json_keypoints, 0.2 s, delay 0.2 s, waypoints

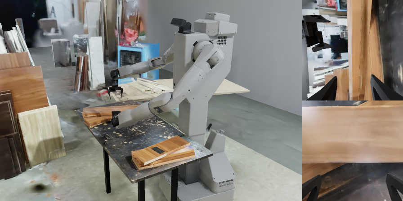R 503 -467 139, 9 52 -85, 98 -19 -2, 89. L 554 -237 77, -19 -97 -13, 2 13 -99, 45. Camera 965 1701 912, -32 -88 -34, -94 34 0
{"right": {"points": [492.5, -530.1, 240.3, 449.6, -456.8, 139.5, 556.8, -478.0, 137.7]}, "left": {"points": [576.6, -120.0, 92.1, 554.6, -232.7, 44.3, 553.1, -241.0, 108.8]}}

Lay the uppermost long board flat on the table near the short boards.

{"right": {"points": [493.7, -530.0, 238.7, 450.6, -457.6, 137.3, 558.1, -477.5, 136.3]}, "left": {"points": [574.0, -133.9, 87.0, 552.3, -246.5, 38.9, 550.8, -254.9, 103.7]}}
